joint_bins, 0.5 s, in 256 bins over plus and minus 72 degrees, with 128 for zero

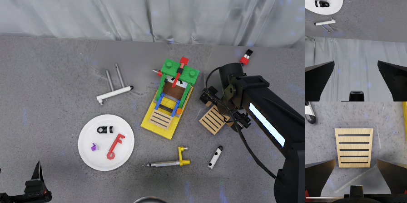R joints 4 130 89 -46 1 51, 420 -226 44, 2 -3 -100, 73 69 0, 82. L joints 7 34 35 -34 -1 0, 248 283 281, 80 11 -59, -12 99 2, 82. Camera 235 0 768, 31 -1 -95, -2 -100 0

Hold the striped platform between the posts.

128 128 128 128 128 128 255 128 128 128 128 128 128 254
